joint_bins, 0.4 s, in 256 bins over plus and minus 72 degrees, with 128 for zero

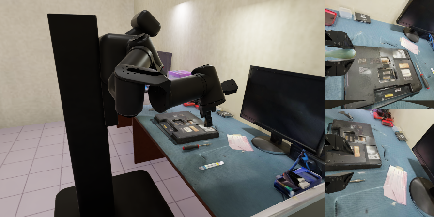R joints 62 -51 -60 -137 -136 55 -30, 268 -271 145, 39 53 -75, -6 -80 -60, 43. L joints 64 72 50 -152 12 25 -42, 312 185 150, 40 -53 -75, -88 1 -47, 25. Camera -247 -1026 500, 36 88 -32, 93 -38 0

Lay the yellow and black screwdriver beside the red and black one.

124 122 138 130 115 116 134 103 124 131 117 137 120 93 141 0
